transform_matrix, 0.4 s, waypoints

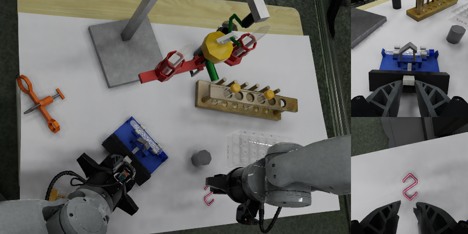R 199 -256 55, 0 0 -100, 20 98 0, 24. L 262 -36 51, 49 -56 -66, -75 -66 0, 16. Camera 149 203 924, 22 -38 -90, -10 -93 37
right matrix: -0.980 0.197 0.002 0.199 0.197 0.980 0.000 -0.256 -0.002 0.000 -1.000 0.055; gripper: 0.024
left matrix: 0.433 -0.754 0.493 0.262 -0.501 -0.656 -0.564 -0.036 0.749 -0.003 -0.662 0.051; gripper: 0.016

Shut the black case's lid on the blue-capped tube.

right matrix: -0.981 0.195 0.001 0.199 0.195 0.981 -0.001 -0.256 -0.001 0.000 -1.000 0.055
left matrix: 0.555 -0.760 0.339 0.271 -0.653 -0.650 -0.388 -0.045 0.515 -0.007 -0.857 0.051; gripper: 0.001
